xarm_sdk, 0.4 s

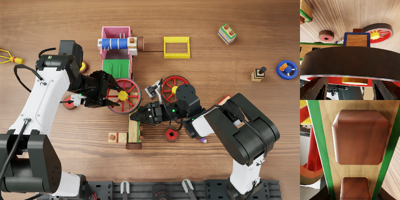R 225 74 115, -14 98 -12, 14 -10 -99, 31. L 282 125 164, -4 -69 -72, 99 -10 5, 49. Camera 20 23 905, 32 0 -95, -2 -100 -1
right.set_servo_cartesian([225.2, 74.3, 115.3, -96.7, -7.0, 8.8])
right.set_gripper_position(290)
left.set_servo_cartesian([282.2, 125.1, 163.7, 176.3, 43.6, 81.5])
left.set_gripper_position(458)

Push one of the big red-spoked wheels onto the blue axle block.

right.set_servo_cartesian([229.3, 72.6, 108.4, -97.7, -4.9, 6.5])
right.set_gripper_position(0)
left.set_servo_cartesian([305.2, 178.8, 162.4, 174.5, 31.5, 82.5])
left.set_gripper_position(701)
